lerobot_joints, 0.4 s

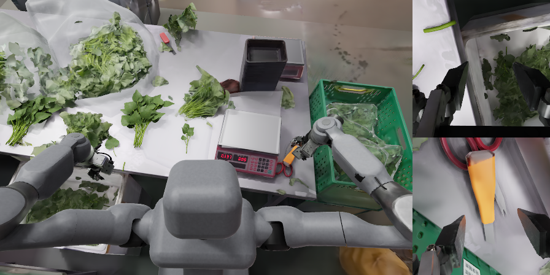R joints -54 -30 15 114 2 29 -56, 377 -432 106, 20 -3 -98, 61 78 10, 59. L joints 52 48 3 -122 -26 -14 49, 254 459 77, 3 2 -100, -96 29 -2, 50. Camera -86 -6 1095, 47 1 -88, 2 -100 0
{"right_j1.pos": -54.1, "right_j2.pos": -29.9, "right_j3.pos": 15.3, "right_j4.pos": 113.9, "right_j5.pos": 2.4, "right_j6.pos": 29.2, "right_j7.pos": -56.3, "right_grip.pos": 67, "left_j1.pos": 52.5, "left_j2.pos": 48.2, "left_j3.pos": 3.2, "left_j4.pos": -122.3, "left_j5.pos": -26.0, "left_j6.pos": -14.4, "left_j7.pos": 48.7, "left_grip.pos": 56}

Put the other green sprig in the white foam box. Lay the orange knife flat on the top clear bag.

{"right_j1.pos": -54.1, "right_j2.pos": -29.9, "right_j3.pos": 15.3, "right_j4.pos": 113.9, "right_j5.pos": 2.4, "right_j6.pos": 29.2, "right_j7.pos": -56.3, "right_grip.pos": 65, "left_j1.pos": 58.1, "left_j2.pos": 47.3, "left_j3.pos": -9.6, "left_j4.pos": -126.4, "left_j5.pos": -24.4, "left_j6.pos": -12.2, "left_j7.pos": 49.0, "left_grip.pos": 57}
